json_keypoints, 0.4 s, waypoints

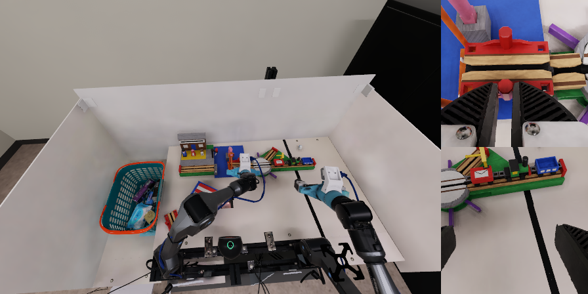R 215 -315 227, 70 -12 -70, -17 -99 0, 89. L 399 -53 70, 70 -2 -72, -8 -99 -6, 11. Camera -68 77 866, 62 -3 -79, -7 -100 -1
{"right": {"points": [130.5, -300.0, 311.1, 224.2, -260.8, 227.1, 205.6, -368.4, 227.0]}, "left": {"points": [315.1, -51.1, 156.5, 397.2, -68.7, 69.4, 399.9, -37.4, 71.2]}}

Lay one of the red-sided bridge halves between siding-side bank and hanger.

{"right": {"points": [130.4, -299.9, 311.0, 224.3, -260.5, 227.0, 205.4, -368.9, 227.1]}, "left": {"points": [312.2, -48.7, 146.5, 394.2, -64.7, 59.9, 395.5, -44.7, 59.7]}}
